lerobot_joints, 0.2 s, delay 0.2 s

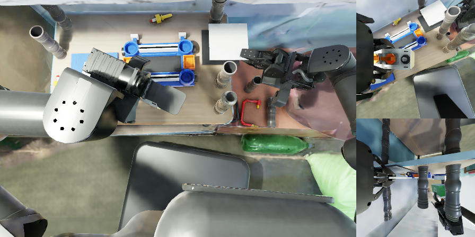R joints -43 -35 56 -44 76 -61 -53, 494 -142 39, 27 96 0, 0 0 100, 5. L joints -80 59 -92 -150 -17 69 -86, 337 168 147, 17 -3 -99, -91 38 -17, 56. Camera 168 55 730, 16 1 -99, 5 -100 0
{"right_j1.pos": -43.2, "right_j2.pos": -35.4, "right_j3.pos": 55.9, "right_j4.pos": -44.2, "right_j5.pos": 76.4, "right_j6.pos": -61.3, "right_j7.pos": -52.7, "right_grip.pos": 5, "left_j1.pos": -79.6, "left_j2.pos": 58.5, "left_j3.pos": -92.0, "left_j4.pos": -150.2, "left_j5.pos": -17.2, "left_j6.pos": 69.3, "left_j7.pos": -86.2, "left_grip.pos": 53}

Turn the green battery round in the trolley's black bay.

{"right_j1.pos": -43.2, "right_j2.pos": -35.4, "right_j3.pos": 55.9, "right_j4.pos": -44.2, "right_j5.pos": 76.4, "right_j6.pos": -61.3, "right_j7.pos": -52.7, "right_grip.pos": 0, "left_j1.pos": -79.3, "left_j2.pos": 47.3, "left_j3.pos": -90.9, "left_j4.pos": -136.7, "left_j5.pos": -15.2, "left_j6.pos": 79.7, "left_j7.pos": -88.5, "left_grip.pos": 34}
